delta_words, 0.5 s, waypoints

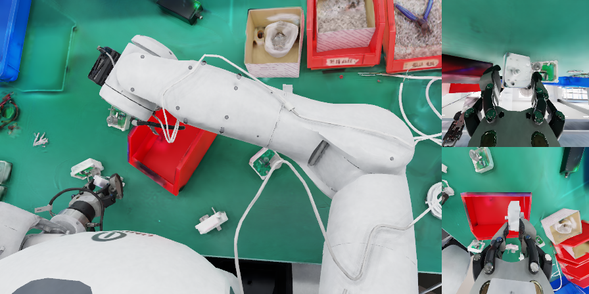R -273 652 273, -25 92 29, 54 -11 83, 21. L -488 805 110, 0 77 64, -100 1 -2, 61. Camera 850, -22 95 22, 97 23 0

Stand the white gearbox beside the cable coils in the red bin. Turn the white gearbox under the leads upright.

R right 2 away 2 tipaway 0 close 21 L right 1 away 2 tipaway 0 close 36
